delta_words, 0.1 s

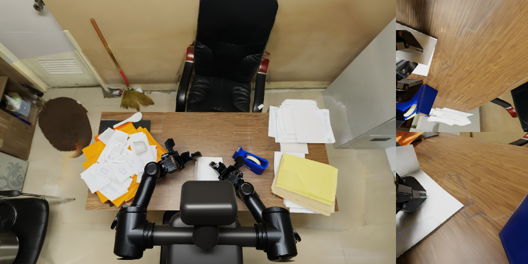R 84 1325 311, -49 70 52, 48 71 -51, 0. L -2 1261 339, 68 65 33, 59 -76 28, 45. Camera 1342, 0 93 36, 100 0 0

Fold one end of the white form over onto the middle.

R down 2 near 1 tipaway 0 open 15 L right 20 down 16 away 2 tipaway 0 close 9
